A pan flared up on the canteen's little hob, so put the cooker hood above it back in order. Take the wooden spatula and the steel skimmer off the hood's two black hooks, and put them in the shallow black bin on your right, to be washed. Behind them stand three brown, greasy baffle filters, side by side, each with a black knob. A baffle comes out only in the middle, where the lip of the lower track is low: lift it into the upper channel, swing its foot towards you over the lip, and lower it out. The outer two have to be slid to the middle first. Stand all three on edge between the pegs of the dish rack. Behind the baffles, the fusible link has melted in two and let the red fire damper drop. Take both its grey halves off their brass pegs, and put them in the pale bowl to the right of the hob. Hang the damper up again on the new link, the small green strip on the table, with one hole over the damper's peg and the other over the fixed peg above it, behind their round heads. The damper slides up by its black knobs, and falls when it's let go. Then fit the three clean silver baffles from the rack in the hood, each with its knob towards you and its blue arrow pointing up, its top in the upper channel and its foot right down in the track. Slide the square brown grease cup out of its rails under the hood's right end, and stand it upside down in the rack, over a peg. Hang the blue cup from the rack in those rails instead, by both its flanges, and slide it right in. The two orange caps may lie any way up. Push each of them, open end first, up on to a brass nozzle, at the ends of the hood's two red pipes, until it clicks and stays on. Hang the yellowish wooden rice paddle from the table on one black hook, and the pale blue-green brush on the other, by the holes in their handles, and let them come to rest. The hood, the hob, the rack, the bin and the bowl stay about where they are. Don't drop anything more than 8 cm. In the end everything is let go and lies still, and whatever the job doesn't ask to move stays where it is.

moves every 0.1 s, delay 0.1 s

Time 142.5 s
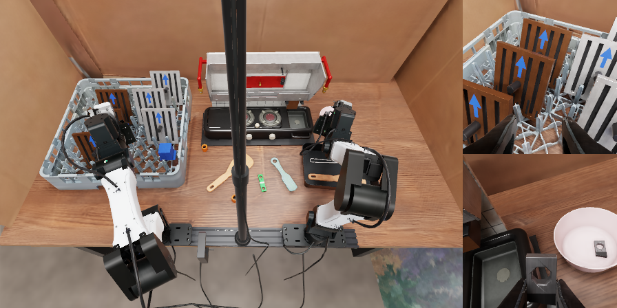C559 R589686394513550585595518474017 L407659370463543582592501540031

R530494522489499507490
R528495524488498506490
R527500525483498506490
R530503529480500504490
R531504530480501502490
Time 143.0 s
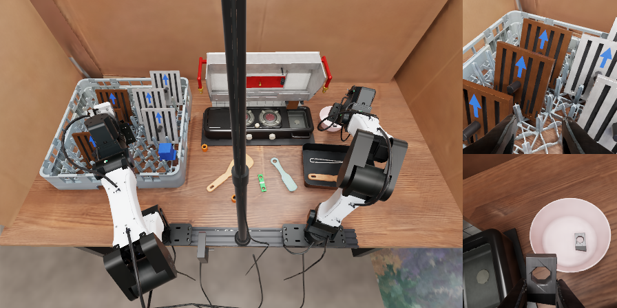C559 R601685400509571570593520468017 L407659370463543582592501540031

R523508531480499499490
R518513531480498498490
R515520528480498496490
R513525526479498494490
R508531522481497494490
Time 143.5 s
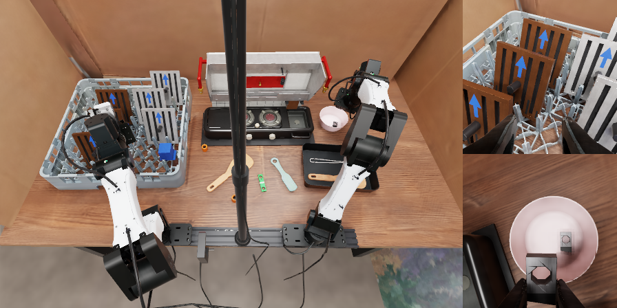C559 R607687409505590544593512464017 L407659370463543582592501540031

R506535519484497493490
R506542510489498495490
R505546504493499497490
R505537500495500499490
R502540496494500501490
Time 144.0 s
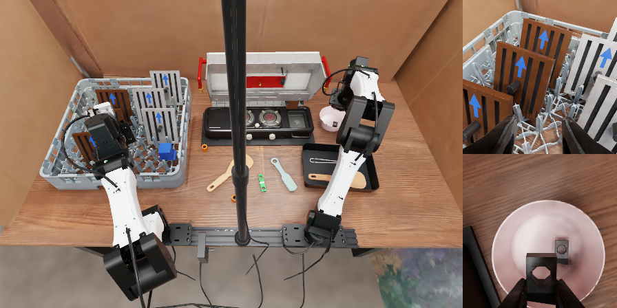C559 R608696415510595531594501466017 L407659370463543582592501540031

R502543497494500501490
R501540497494500502490
R501540496494500502490
R501537497495500502490
R501536496495500502490
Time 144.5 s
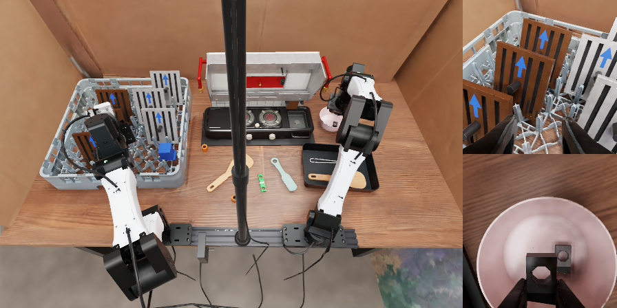C559 R609704415510595530594500466017 L407659370463543582592501540031

R501535495494500502490
R501532495495501502490
R501530497496501502490
R501530497496501501490
R501531498496501501490
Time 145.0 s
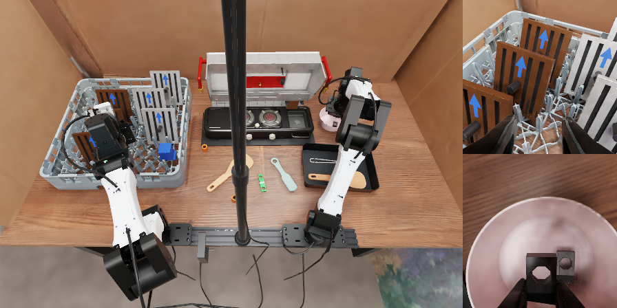C559 R609708416511594531594500467017 L407659370463543582592501540031

R501531497496501502490
R500529495495501502490
R499526494495501502490
R499524495495501502490
R499524495495501502490
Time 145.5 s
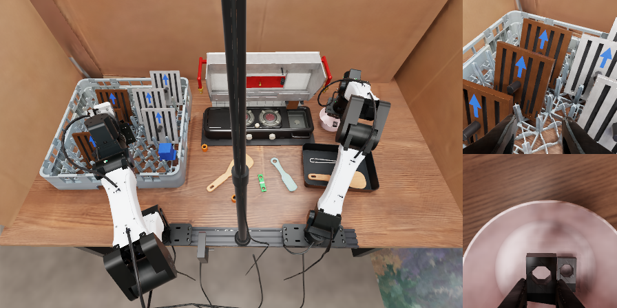C559 R610710417511594532594500467017 L407659370463543582592500540031

R500523495495501502490
R500519496496501502490
R500510498
R501502500
hold
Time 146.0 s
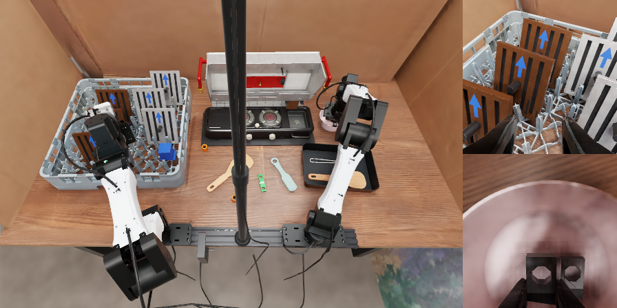C559 R609716415510596527594500467017 L407659370463543582592500540031

hold
R501499500500500500514
R501499501500500500511
R501499501500500500507
hold
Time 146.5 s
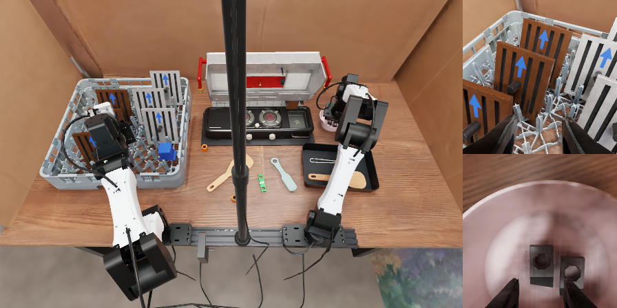C559 R609717415510596527594500466028 L407659370463543582592500540031

R501498501
R500498501
R501483504502500499500
R502468507504500499500
R503457510506500498500
R502450509506500498500
